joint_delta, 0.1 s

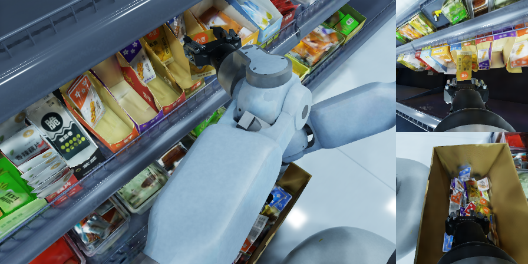R joints -23 62 -51 76 2 -26 -40, 345 -5 277, -5 37 -93, 99 12 0, 37. L joints 0 -60 48 -109 98 -13 56, 603 -71 731, 86 -37 -35, 37 93 -6, 56. Camera 228 291 1179, 38 -37 -85, -69 -72 0

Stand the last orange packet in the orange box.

R500500500500500500500499 L489554488562493518277494
